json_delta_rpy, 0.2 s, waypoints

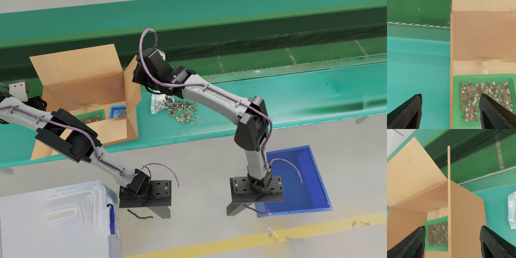R 359 206 304, 65 54 -54, 11 -76 -64, 50. L 295 623 227, 68 13 -72, 20 -98 1, 50. Camera -197 33 920, 46 -1 -89, -4 -100 -1

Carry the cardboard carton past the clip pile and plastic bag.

{"right": {"position": {"x": -0.2, "y": 17.8, "z": -16.3}, "rotation": {"roll": -0.2, "pitch": 0.0, "yaw": 0.3}}, "left": {"position": {"x": 2.4, "y": -0.3, "z": -25.7}, "rotation": {"roll": 0.1, "pitch": 0.7, "yaw": 0.2}, "grip": 0.55}}
